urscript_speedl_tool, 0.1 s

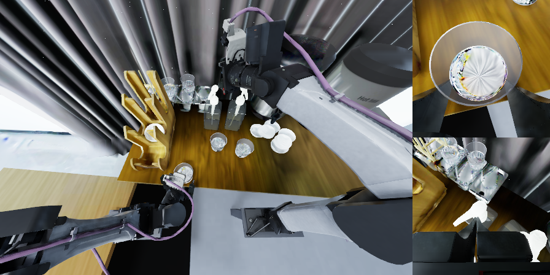R 53 276 399, -47 40 79, 86 0 51, 0. L -104 566 107, 27 36 89, 95 3 -30, 86. Camera 586, 0 86 51, 100 0 0

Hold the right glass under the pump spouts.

speedl(in_tool([0.000, 0.000, 0.000, 0.00, 0.00, 0.00]), a=5) # right
rq_move(255) # right
speedl(in_tool([0.045, 0.004, -0.105, -0.02, 0.04, -0.01]), a=5) # left
rq_move(0) # left
